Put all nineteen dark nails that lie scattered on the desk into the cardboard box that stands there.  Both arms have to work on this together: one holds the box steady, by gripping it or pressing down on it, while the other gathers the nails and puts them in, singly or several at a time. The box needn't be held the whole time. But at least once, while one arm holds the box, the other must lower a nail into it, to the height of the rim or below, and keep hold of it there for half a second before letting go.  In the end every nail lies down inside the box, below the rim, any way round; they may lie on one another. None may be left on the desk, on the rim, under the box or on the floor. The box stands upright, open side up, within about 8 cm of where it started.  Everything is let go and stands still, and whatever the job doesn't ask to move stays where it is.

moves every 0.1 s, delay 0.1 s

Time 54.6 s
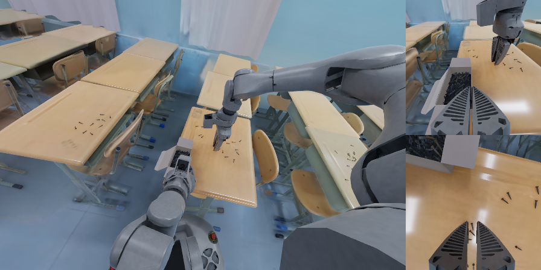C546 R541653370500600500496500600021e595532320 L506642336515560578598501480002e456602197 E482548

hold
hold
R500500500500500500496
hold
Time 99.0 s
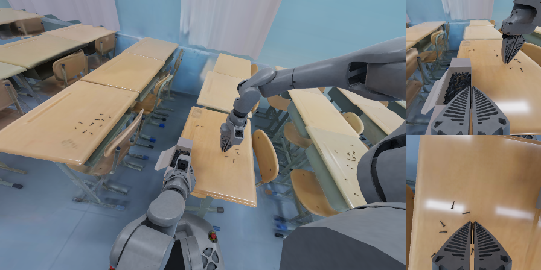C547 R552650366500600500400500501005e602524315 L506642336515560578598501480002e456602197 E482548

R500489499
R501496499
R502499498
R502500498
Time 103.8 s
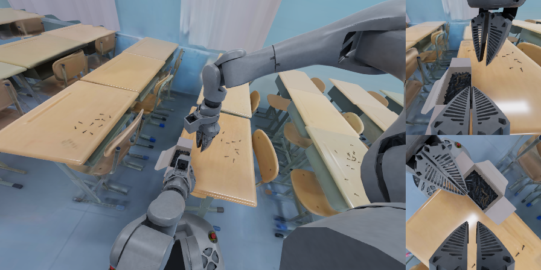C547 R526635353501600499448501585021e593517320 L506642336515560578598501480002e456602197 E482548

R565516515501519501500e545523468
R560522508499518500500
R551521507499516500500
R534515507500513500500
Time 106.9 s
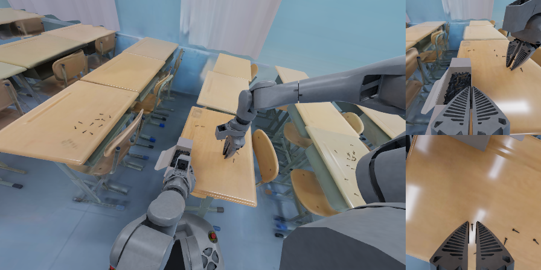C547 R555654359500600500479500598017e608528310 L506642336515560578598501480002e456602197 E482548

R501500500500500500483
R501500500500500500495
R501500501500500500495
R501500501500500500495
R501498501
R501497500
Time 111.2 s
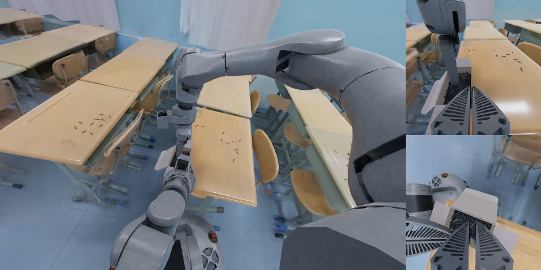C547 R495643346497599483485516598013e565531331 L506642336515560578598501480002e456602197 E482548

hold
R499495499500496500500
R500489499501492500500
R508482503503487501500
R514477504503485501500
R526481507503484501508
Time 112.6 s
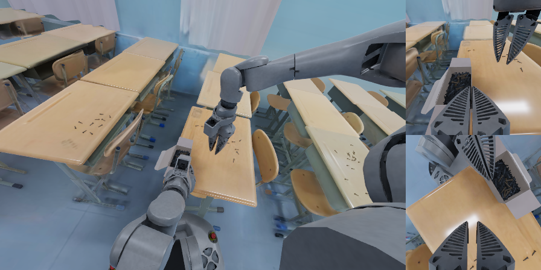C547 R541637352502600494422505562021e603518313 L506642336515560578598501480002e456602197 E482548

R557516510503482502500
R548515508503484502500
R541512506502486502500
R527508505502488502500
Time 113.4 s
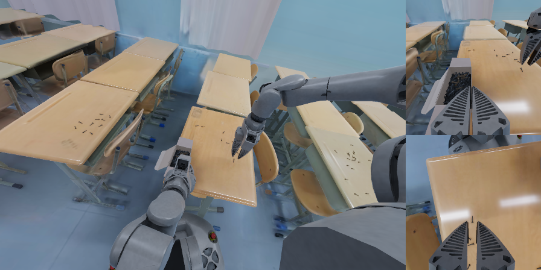C547 R565646355499600499406499533021e616523300 L506642336515560578598501480002e456602197 E482548

R503503503
R503503501
R503502501
R503502501
R502502500
R502502500
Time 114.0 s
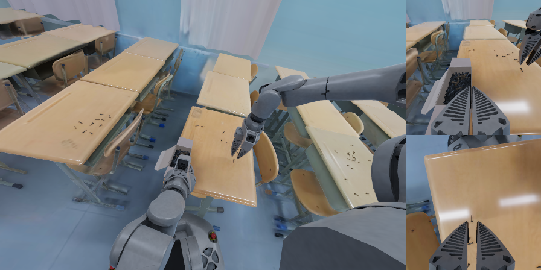C547 R565647356499600500406499533021e615522300 L506642336515560578598501480002e456602197 E482548

hold
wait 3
R500506500
R501510500
R501509499
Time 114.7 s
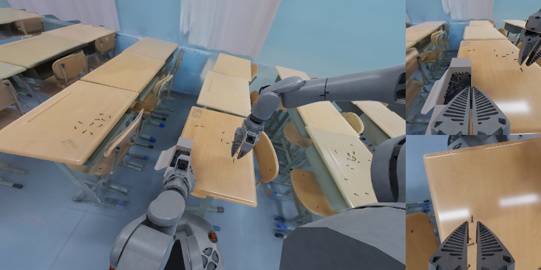C547 R566649355500600500406500533021e615523301 L506642336515560578598501480002e456602197 E482548

R500508500
R500509501
R500506501
R499504501
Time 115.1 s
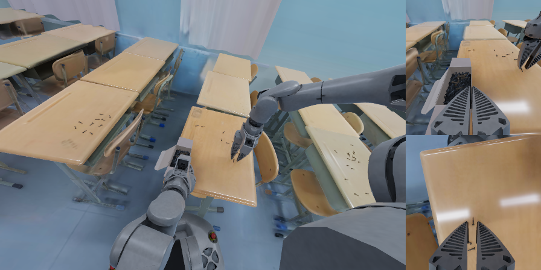C547 R566652355500600500406500533021e614523302 L506642336515560578598501480002e456602197 E482548

R498503502
R499503502
R499502502
R499501502
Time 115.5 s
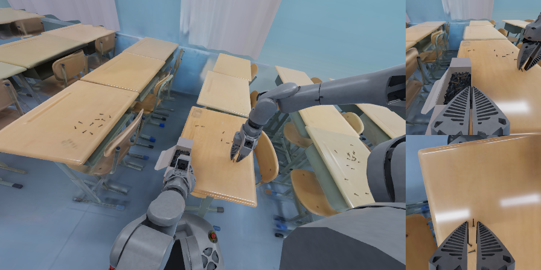C547 R566654355500600500406500533021e614524302 L506642336515560578598501480002e456602197 E482548

R498500502
R499499502500500500496
R499499502
R499500502
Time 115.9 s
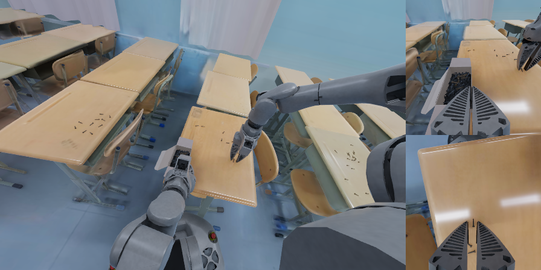C547 R566654355500600500406500533017e614524302 L506642336515560578598501480002e456602197 E482548

R498499501
hold
hold
R499499501500500500482
R499500501500500500482
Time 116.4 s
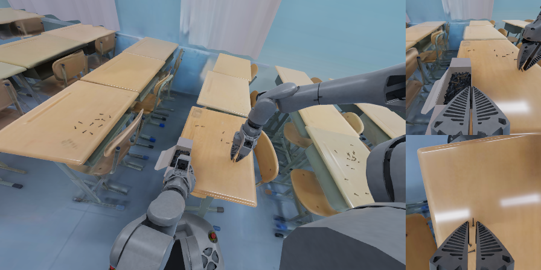C547 R566654355500600500406500533005e614524303 L506642336515560578598501480002e456602197 E482548

R499500500500500500495
R500500499500500500495
R500500500500500500495
R500499500
R500497500
R500491500
R500487500
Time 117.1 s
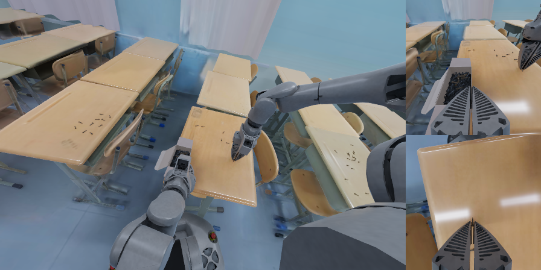C547 R566652356500600500406500533005e614523302 L506642336515560578598501480002e456602197 E482548

R500485499
R500485498
R500490498
R499496499
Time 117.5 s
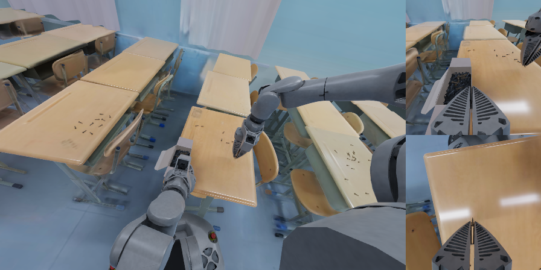C547 R566647356500600500406500533005e615522301 L506642336515560578598501480002e456602197 E482548

R500499498
R500500498
R500500498
R500501498
R500501498
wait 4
R495497499499499500495
R489495498498498500495
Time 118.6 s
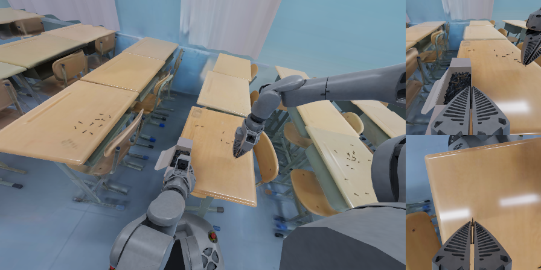C547 R565647355500600499405500533005e614521302 L506642336515560578598501480002e456602197 E482548

R474489497498497500495
R464484496498496501495
R451479494498495501495
R443476493497495500495
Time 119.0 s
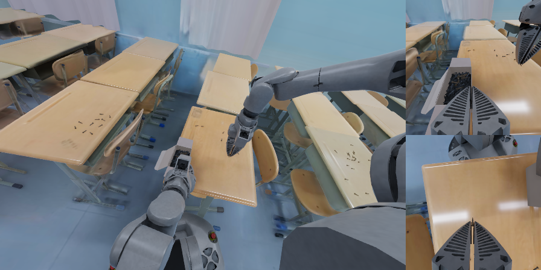C547 R551640353498600495404499528005e608518308 L506642336515560578598501480002e456602197 E482548

R438480492497495500495
R437487491497495500495
R437496490497495500495
R437501490497494500495
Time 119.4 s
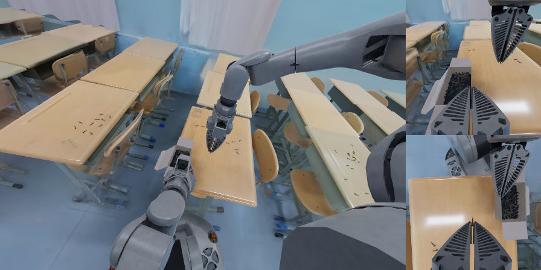C547 R524633349497600491402499522005e594514319 L506642336515560578598501480002e456602197 E482548

R444505491496494500495
R451507492496495500495
R464516493497496500495
R472525494497496500495
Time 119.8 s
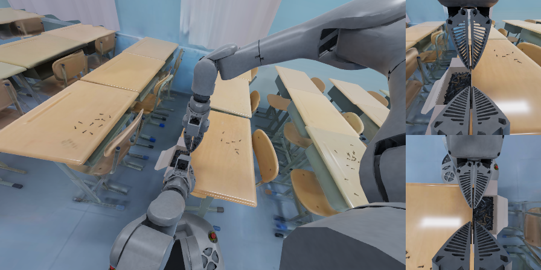C547 R505635347497599486401499515005e579517328 L506642336515560578598501480002e456602197 E482548

R484524496497496501514
R492520497498497501509
R498511500499499500507
R498504501
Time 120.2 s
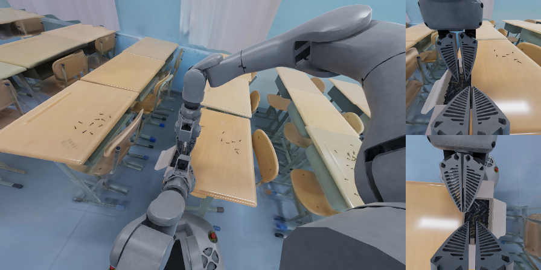C547 R501643346497598483401499511013e573522330 L506642336515560578598501480002e456602197 E482548

R498500501
R498499500
R498499500
R498499501
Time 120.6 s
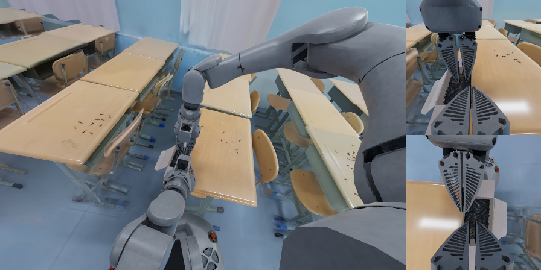C547 R501643346497598482401499511013e572522330 L506642336515560578598501480002e456602197 E482548

hold
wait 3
R500495500501500500500
R500491500502501500500
R505482506502502500500
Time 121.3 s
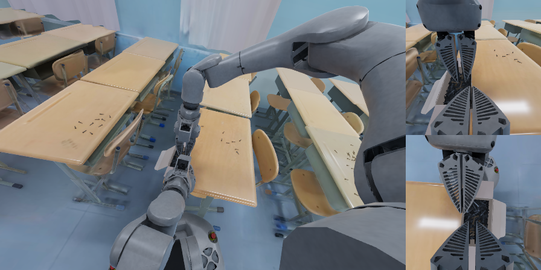C547 R500641345497599483401499511013e574521330 L506642336515560578598501480002e456602197 E482548

R511476511503503500500
R520480518503503500508
R526487522503503499508
R536494529504503499506
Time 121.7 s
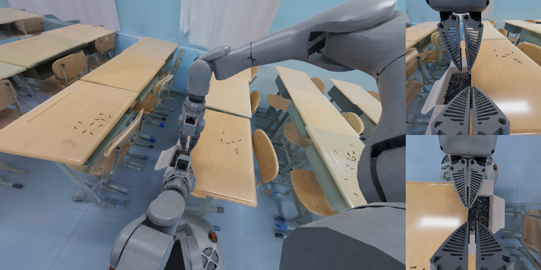C547 R507634350497599486401499515019e579517328 L506642336515560578598501480002e456602197 E482548

R541497534504504499500
R545499538504504499500
R548501540504504499500
R549507539504504500500
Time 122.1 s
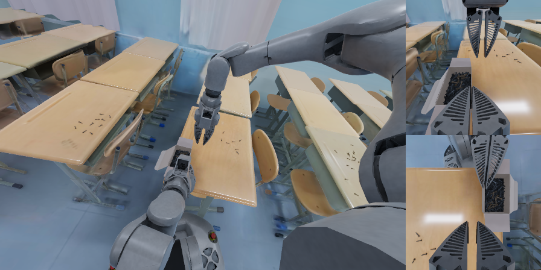C547 R524634364499600492402500520021e586518325 L506642336515560578598501480002e456602197 E482548

R548512538504504500500
R547518534503504499500
R546521532502503499500
R539519526502503499500
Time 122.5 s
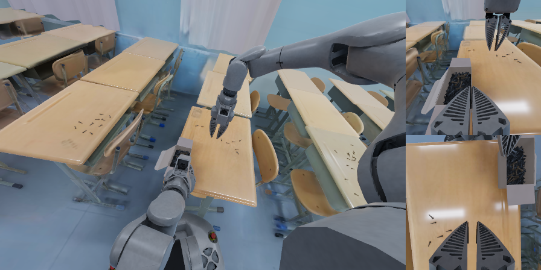C547 R542640379498600497403499524021e591522323 L506642336515560578598501480002e456602197 E482548

R533517520502503499500
R522512513
R516508508501502499500
R508509503
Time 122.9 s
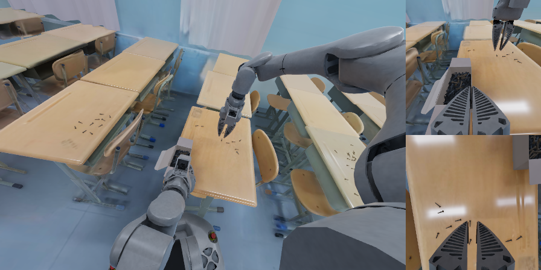C547 R551644385499600499404499527021e591526323 L506642336515560578598501480002e456602197 E482548

R505512501
R504510500
R503505501
R503502501
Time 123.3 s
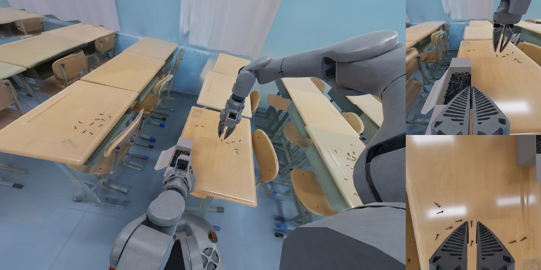C547 R552647385499600500404499528021e591527323 L506642336515560578598501480002e456602197 E482548

R503501501
R502501501
R502501501
R502501500
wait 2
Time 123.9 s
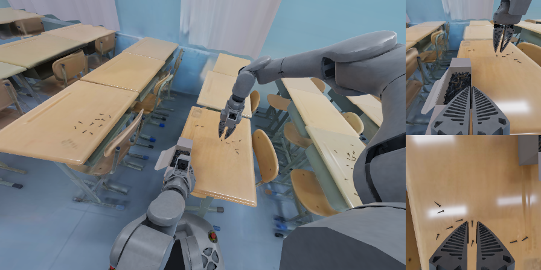C547 R552647386500600500404500528021e591527323 L506642336515560578598501480002e456602197 E482548

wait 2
R501505501
R501510502
R501510500
R499509499
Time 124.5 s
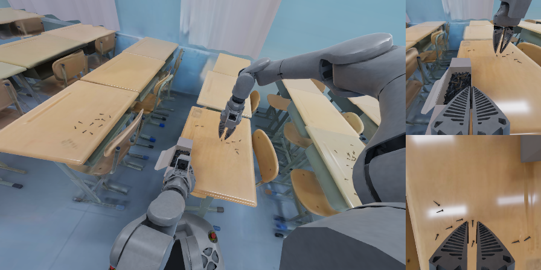C547 R553650386500600500404500528021e590528323 L506642336515560578598501480002e456602197 E482548

R499510499
R499507499
R498505499
R498505500
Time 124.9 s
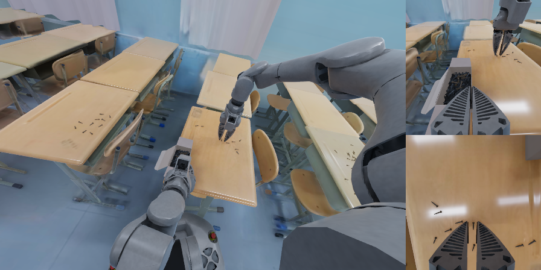C547 R553652386500600500404500528021e589530323 L506642336515560578598501480002e456602197 E482548

R498504500
R498503500
R498501500
R498501500
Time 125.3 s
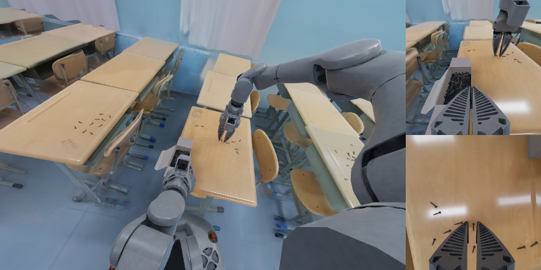C547 R553654386500600500404500528021e589531324 L506642336515560578598501480002e456602197 E482548

R498500501500500500496
R498500501
R498500500
R497500500
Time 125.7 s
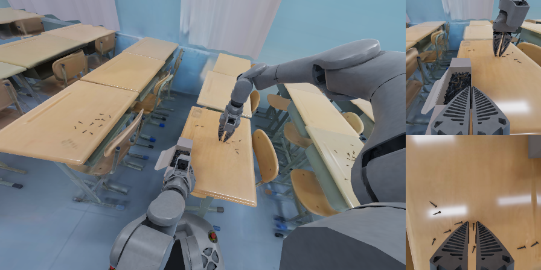C547 R553654386500600500404500528017e589531324 L506642336515560578598501480002e456602197 E482548

hold
hold
R500500500500500500483
R500500500500500500483
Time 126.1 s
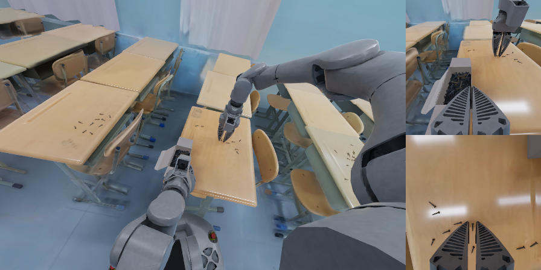C547 R553654386500600500404500528005e589531324 L506642336515560578598501480002e456602197 E482548

R500500500500500500495
R500500500500500500495
R500500500500500500495
R500498500
R500497500
R499491500
R500486501
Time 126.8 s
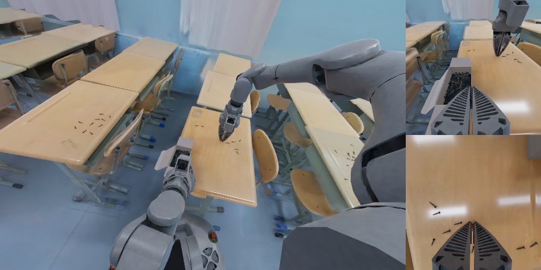C547 R552653386500600500404500528005e589530324 L506642336515560578598501480002e456602197 E482548

R500483502
R500484501
R500489500
R501495499
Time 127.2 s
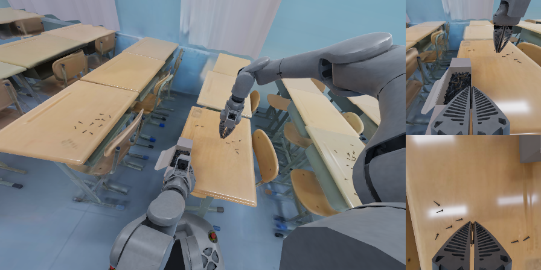C547 R552647387500600500404500528005e590528323 L506642336515560578598501480002e456602197 E482548

R501499498
R502500498
R502500499
hold
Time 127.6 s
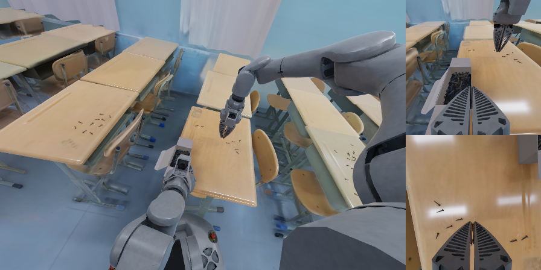C547 R552647386500600500404500528005e590527323 L506642336515560578598501480002e456602197 E482548

hold
hold
R497498497500503500495
R493495495500507500495
R483488492500511500495
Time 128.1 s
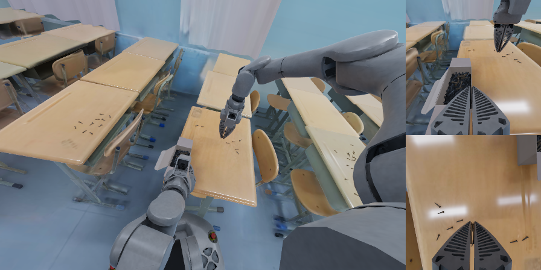C547 R551646385500600499405500532005e591525323 L506642336515560578598501480002e456602197 E482548

R476483487500513500495
R467477481501515500495
R461472478501517500495
R458472477501518500495
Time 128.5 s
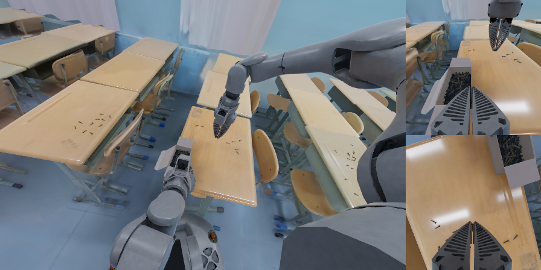C547 R538638376500600499414501551005e592520322 L506642336515560578598501480002e456602197 E482548

R457473478501519500495
R458481476501519499495
R458488476501520499495
R455495474501520499495
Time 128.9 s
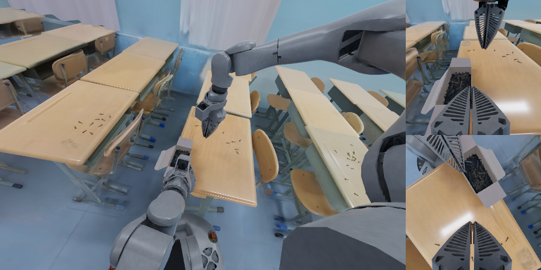C547 R521630366499600499432500573005e587515324 L506642336515560578598501480002e456602197 E482548

R452500471501520499495
R458505471500519499495
R465506474500518498495
R474513479500518498495
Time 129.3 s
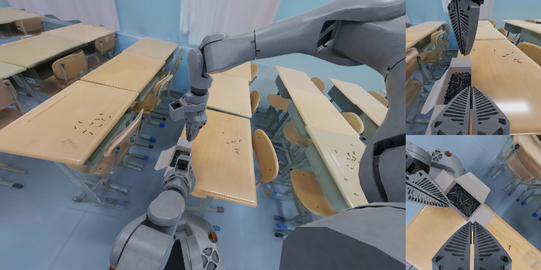C547 R502629356499600500455500589005e575517329 L506642336515560578598501480002e456602197 E482548

R480519484500517499495e475532507
R490527489500515499495e483536504
R497534491499514499495
R500528494499512499514
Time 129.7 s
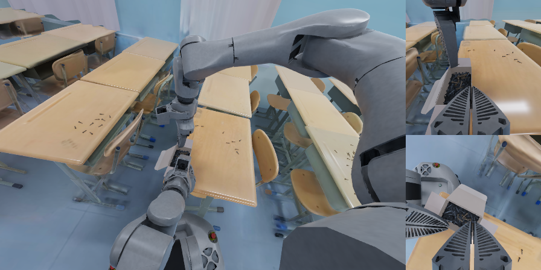C547 R496637352499600501476499597005e567526331 L506642336515560578598501480002e456602197 E482548

R501520496499510499509
R501511497499506499508
R502506498e496499501
Re498495501
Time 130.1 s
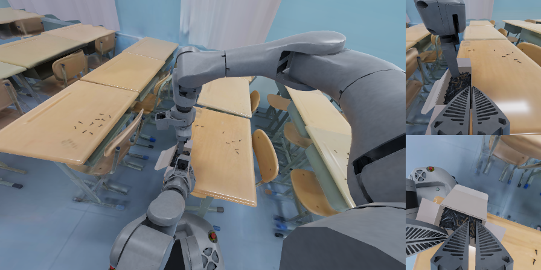C547 R496643350500600499485501599013e565533331 L506642336515560578598501480002e456602197 E482548

R498498503
R498499502
R498499501
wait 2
R499494501
R499487501501501500500
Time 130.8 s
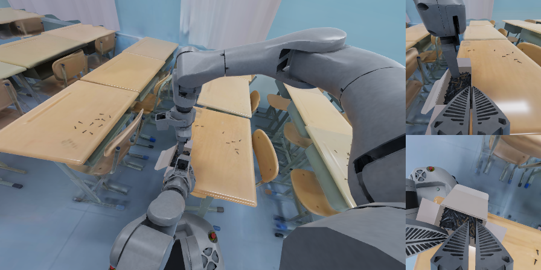C547 R496642352500600500485500599013e565530331 L506642336515560578598501480002e456602197 E482548

R504476502
R510470504500502500500e507469500
R519474510500503500508e515467498
R523478519501503500508
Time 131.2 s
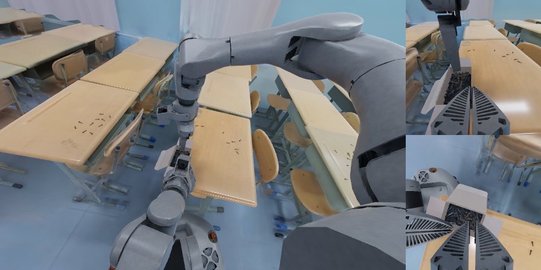C547 R499633353500600500487500599016e569524330 L506642336515560578598501480002e456602197 E482548

R538488521500503500506
R548495526501503501500
R555498529500504501500
R558498531500504501500
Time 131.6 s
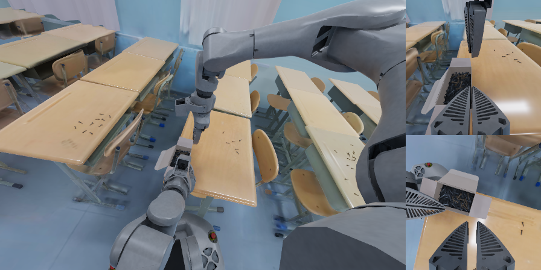C547 R518631362501600500491500600021e581518327 L506642336515560578598501480002e456602197 E482548

R557504531500503501500
R555510530500503501500
R554519529500504501500
R554524528500504501500
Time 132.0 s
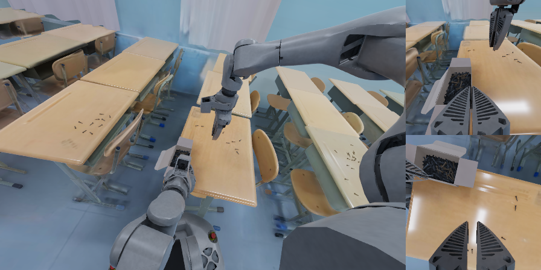C547 R541635374500600501495499600021e593519321 L506642336515560578598501480002e456602197 E482548

R549525522500503500500
R542523517499503500500e512521492
R529517511e508517495
R520514503
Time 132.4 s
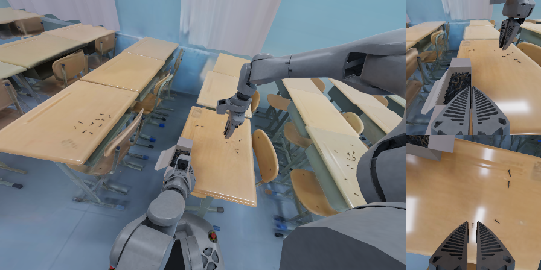C547 R557643383500600501499499600021e598524318 L506642336515560578598501480002e456602197 E482548

R509512500
R505514498
R502510498
R501505498
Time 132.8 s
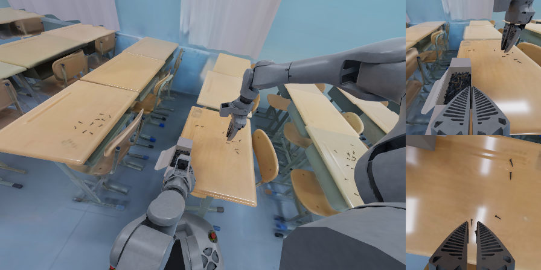C547 R560647383500600500499500600021e599527318 L506642336515560578598501480002e456602197 E482548

R500502499
R500501499
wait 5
R500506498
R500511498
R500510499
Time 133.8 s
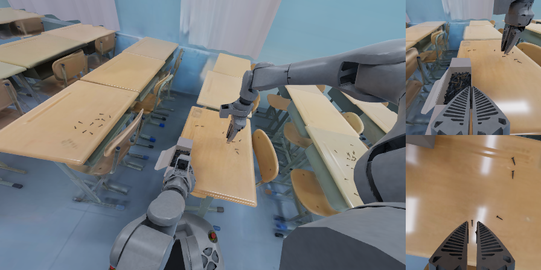C547 R560649383500600500499500600021e598528318 L506642336515560578598501480002e456602197 E482548

R499509500
R498509500
R499506500
R499504500
